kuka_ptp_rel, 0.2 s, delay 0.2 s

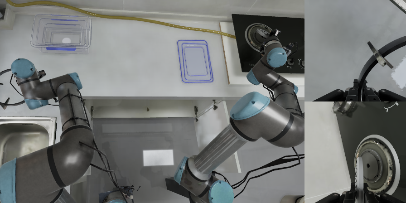R joints 46 -56 90 -181 -83 -94, 724 -679 240, 69 -48 -54, -44 32 -84, 15. L joints 103 -58 92 -143 -81 -6, 669 560 85, 27 22 -94, -38 92 11, 8. Camera 165 177 1151, 28 -17 -94, -16 -98 13

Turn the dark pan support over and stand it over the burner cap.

R: PTP_REL {A1 0.00, A2 0.00, A3 0.03, A4 -0.05, A5 0.00, A6 0.02}
R: GRIP(0.0)
L: GRIP(0.0)
